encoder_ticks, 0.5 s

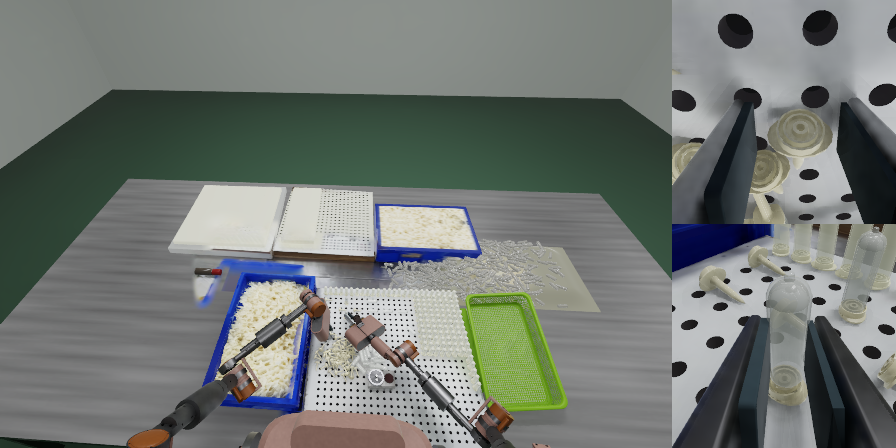R joints 131 -83 -143 -61 33 14 3, 613 2 35, 74 59 -32, 63 -78 0, 12. L joints -128 -96 140 -67 -35 85 -138, 541 77 17, 0 -27 -96, 100 0 0, 30. Camera -58 7 1268, 71 5 -71, 6 -100 -1
3535,1105,420,1357,2420,2203,2080,12,595,954,3636,1287,1651,3016,475,30

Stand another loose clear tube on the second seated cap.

3526,1101,429,1367,2442,2193,2046,7,599,955,3638,1282,1654,3015,471,30
